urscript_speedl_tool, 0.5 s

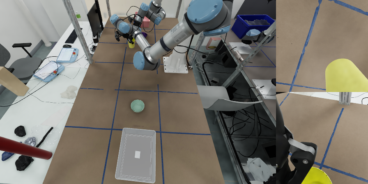R -72 730 1222, -45 86 -24, -29 11 95, 35. L -60 744 1151, 45 86 24, -29 -11 95, 7. Camera 1004, 0 82 58, 100 0 0

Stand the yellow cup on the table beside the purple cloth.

speedl(in_tool([0.001, 0.000, 0.012, 0.00, 0.00, 0.00]), a=5) # right
rq_move(152) # right
speedl(in_tool([0.000, 0.000, 0.000, 0.00, 0.00, 0.00]), a=5) # left
rq_move(255) # left
